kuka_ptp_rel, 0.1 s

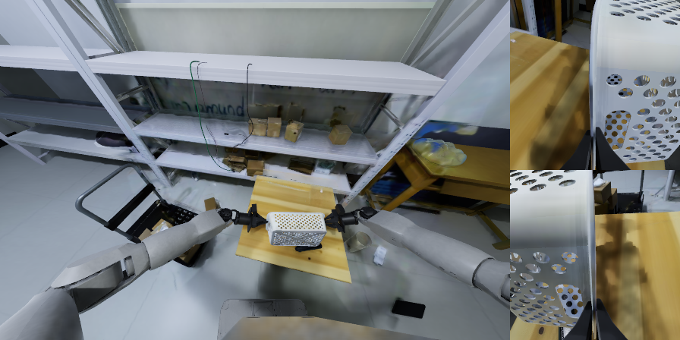R joints -30 -62 66 76 -51 20 64, 468 -291 174, 0 93 -37, 99 -6 -15, 3. L joints 35 43 -75 -85 46 -9 41, 472 -1 173, 1 -96 -28, -99 -5 14, 4. Torso joints -380. Base. Camera 157 60 891, 69 -1 -72, 0 -100 1

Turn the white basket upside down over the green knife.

R: PTP_REL {A1 0.12, A2 -0.52, A3 0.24, A4 -0.34, A5 -2.50, A6 -4.87, A7 1.17}
R: GRIP(0.0)
L: PTP_REL {A1 -1.53, A2 -0.75, A3 1.58, A4 -0.70, A5 3.07, A6 5.57, A7 -1.65}
L: GRIP(0.0)
